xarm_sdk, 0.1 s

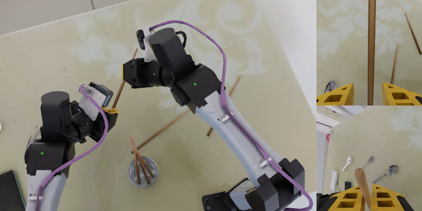R 365 9 268, 43 66 -62, 14 -73 -67, 4. L 297 75 210, 45 -63 -64, -73 -67 15, 26. Camera 51 -4 1060, 26 -5 -96, -20 -98 0
right.set_servo_cartesian([365.2, 8.5, 268.3, -132.6, -24.0, -13.0])
right.set_gripper_position(36)
left.set_servo_cartesian([297.4, 74.8, 210.3, 166.8, -49.1, -37.3])
left.set_gripper_position(238)

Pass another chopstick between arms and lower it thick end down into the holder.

right.set_servo_cartesian([344.5, 21.2, 276.2, -135.9, -28.6, -8.8])
right.set_gripper_position(0)
left.set_servo_cartesian([283.3, 100.9, 239.4, 170.7, -49.8, -35.9])
left.set_gripper_position(239)
